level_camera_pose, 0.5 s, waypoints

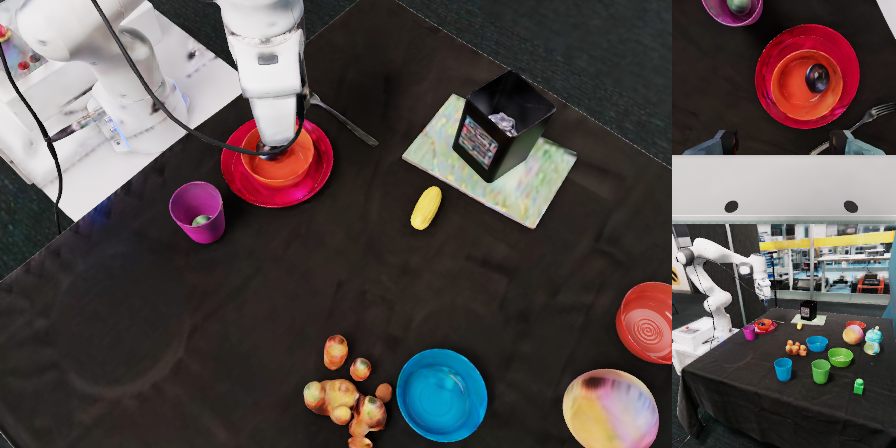R -80 566 473, 0 100 -1, -14 0 99, 79. Camera 775, 0 89 46, 100 0 0
R480641368500600499486500599079

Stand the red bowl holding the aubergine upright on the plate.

R480642368499600500486500599080
